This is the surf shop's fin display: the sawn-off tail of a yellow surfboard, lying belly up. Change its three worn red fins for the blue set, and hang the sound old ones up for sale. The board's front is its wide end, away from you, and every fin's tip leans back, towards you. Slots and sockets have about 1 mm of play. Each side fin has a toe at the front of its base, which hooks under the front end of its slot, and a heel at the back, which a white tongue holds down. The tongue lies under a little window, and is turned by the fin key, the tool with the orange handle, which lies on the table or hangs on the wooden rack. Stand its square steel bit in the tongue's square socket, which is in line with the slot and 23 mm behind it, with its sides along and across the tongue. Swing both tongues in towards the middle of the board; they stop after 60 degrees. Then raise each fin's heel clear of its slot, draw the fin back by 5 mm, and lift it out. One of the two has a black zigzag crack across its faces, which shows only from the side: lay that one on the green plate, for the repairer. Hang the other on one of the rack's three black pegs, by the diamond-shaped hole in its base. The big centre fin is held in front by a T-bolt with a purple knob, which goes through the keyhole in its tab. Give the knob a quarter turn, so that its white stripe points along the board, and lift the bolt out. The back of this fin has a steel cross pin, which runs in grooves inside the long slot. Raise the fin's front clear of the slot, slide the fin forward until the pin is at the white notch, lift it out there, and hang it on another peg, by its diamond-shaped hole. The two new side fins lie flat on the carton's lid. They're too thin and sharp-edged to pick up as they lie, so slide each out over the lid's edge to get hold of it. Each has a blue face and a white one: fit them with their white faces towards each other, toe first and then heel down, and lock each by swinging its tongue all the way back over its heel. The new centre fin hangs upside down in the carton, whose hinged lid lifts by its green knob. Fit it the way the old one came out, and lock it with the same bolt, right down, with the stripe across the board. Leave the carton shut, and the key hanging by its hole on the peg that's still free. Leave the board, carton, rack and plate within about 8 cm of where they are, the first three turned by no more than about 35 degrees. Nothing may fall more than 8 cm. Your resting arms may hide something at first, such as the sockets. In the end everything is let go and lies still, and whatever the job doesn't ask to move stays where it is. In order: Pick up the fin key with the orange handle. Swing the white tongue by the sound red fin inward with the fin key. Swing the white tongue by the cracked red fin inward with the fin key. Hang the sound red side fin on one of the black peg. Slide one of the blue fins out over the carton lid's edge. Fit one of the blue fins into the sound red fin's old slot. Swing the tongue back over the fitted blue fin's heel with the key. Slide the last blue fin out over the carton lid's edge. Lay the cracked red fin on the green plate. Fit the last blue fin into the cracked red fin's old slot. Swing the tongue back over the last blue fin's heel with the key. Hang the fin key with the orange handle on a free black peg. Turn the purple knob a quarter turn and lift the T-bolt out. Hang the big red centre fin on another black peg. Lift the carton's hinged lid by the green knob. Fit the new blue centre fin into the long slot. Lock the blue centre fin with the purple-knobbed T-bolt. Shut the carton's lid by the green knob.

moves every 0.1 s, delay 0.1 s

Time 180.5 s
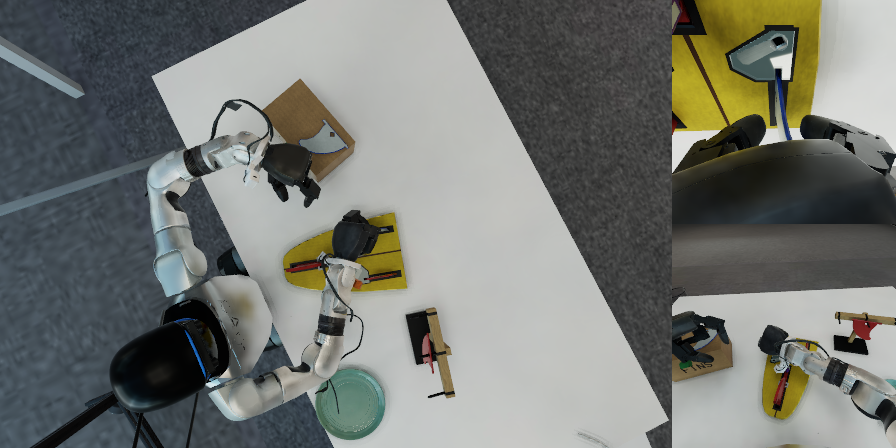C588 R520748256553583516479495598028e494720185 L480712271503568427590466472040e415704281

R501499500500500500506
R501499500500500500506
R501499500500500499505
R493488498500500499505
R486477496499500500505
R483467490499502501500
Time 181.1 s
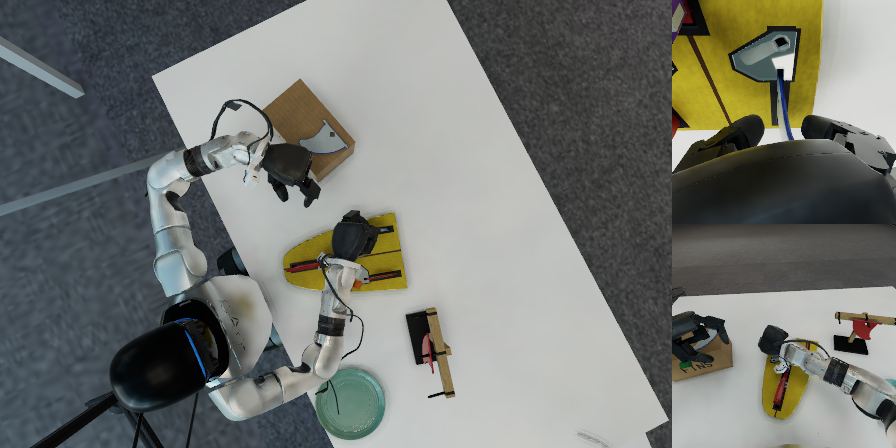C588 R519746255553583514479497598030e494720184 L480712271503568427590466472040e415704281

R485462485499504502500
R495458473498510504500
R503455463497515506500
R508457456496519507500
